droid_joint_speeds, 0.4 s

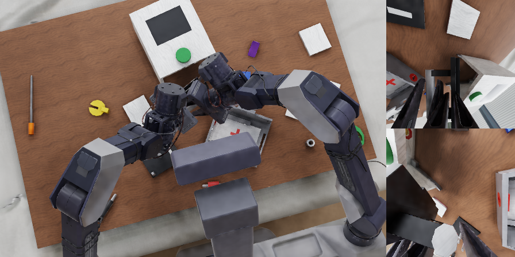R joints 35 116 -78 5 11 76, 364 -20 132, 11 60 -80, -68 -54 -50, 31. L joints -47 115 -77 -7 20 -143, 393 -4 163, 50 -35 -79, 83 46 31, 7. Camera 136 39 1342, 15 -4 -99, -28 -96 0

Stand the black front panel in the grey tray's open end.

[0.00, 0.00, 0.00, 0.00, -0.01, -0.01, 1.00, 0.00, 0.00, 0.00, 0.00, 0.00, 0.00, 1.00]
